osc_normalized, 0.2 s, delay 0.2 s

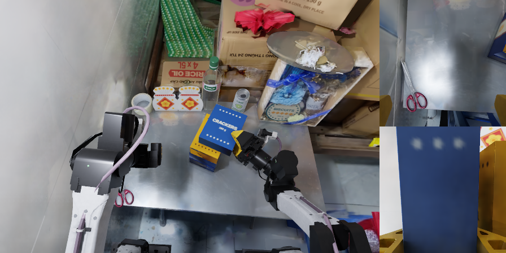R 372 -77 204, 67 74 -3, -3 -1 -100, 48. L 278 222 287, 47 3 -88, 2 -100 -2, 93. Camera 53 52 866, 47 3 -88, 5 -100 -1

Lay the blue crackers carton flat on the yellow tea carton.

[-0.005, 0.000, -0.045, 0.005, 0.002, 0.009, 0.20, 0.000, 0.000, 0.000, 0.000, 0.000, 0.000, -1.00]
